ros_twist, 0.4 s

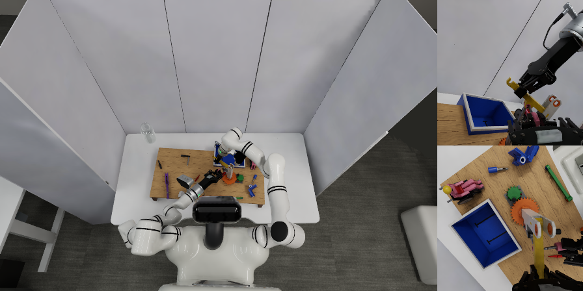R 446 -12 257, 14 18 -97, -83 56 -1, 13. L 382 -11 236, 72 -68 -14, -51 -66 55, 14. Camera -162 13 1510, 48 -2 -87, -1 -100 2

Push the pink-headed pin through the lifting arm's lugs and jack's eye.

right_twist: {linear: {x: 0.000, y: 0.000, z: 0.000}, angular: {x: 0.00, y: 0.00, z: 0.00}}
right_gripper: {position: 0.000}
left_twist: {linear: {x: 0.002, y: 0.003, z: 0.002}, angular: {x: 0.11, y: 0.15, z: -0.18}}
left_gripper: {position: 0.000}
